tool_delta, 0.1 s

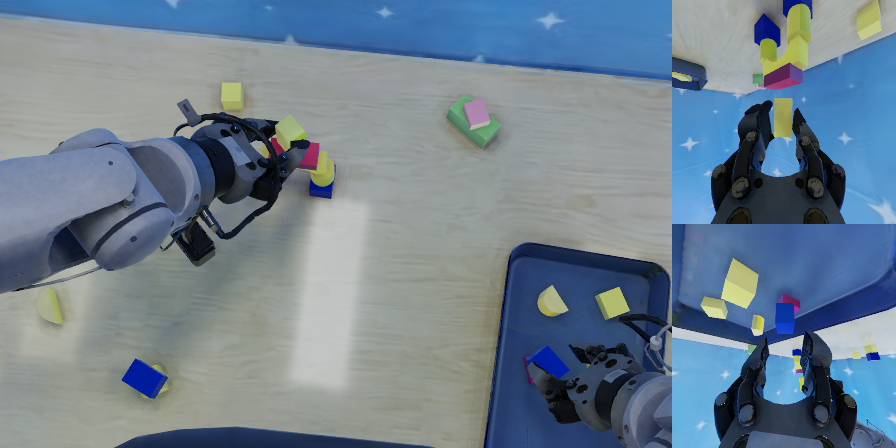R 243 944 64, -27 91 33, -77 0 -64, 45. L -58 863 292, 54 72 44, -63 -1 78, 25. Camera 1020, 0 97 23, 100 0 0

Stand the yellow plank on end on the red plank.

R500500500500500500501 L502499503500500500483
